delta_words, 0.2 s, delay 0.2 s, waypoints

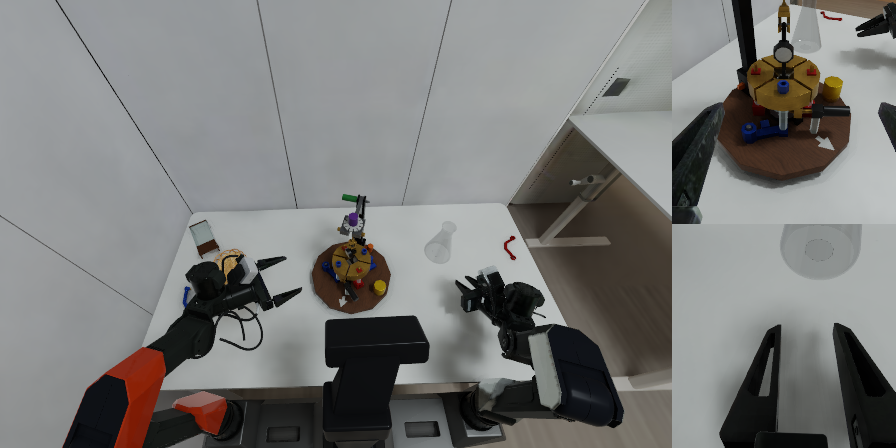R 349 762 381, -30 43 85, 94 0 33, 30. L -126 617 331, 87 16 47, 48 -1 -88, 91. Camera 831, -2 79 62, 100 2 0

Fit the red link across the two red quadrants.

R right 70 down 10 away 20 tipnear 1 cw 2 open 1 L left 1 away 1 tipaway 0 open 1
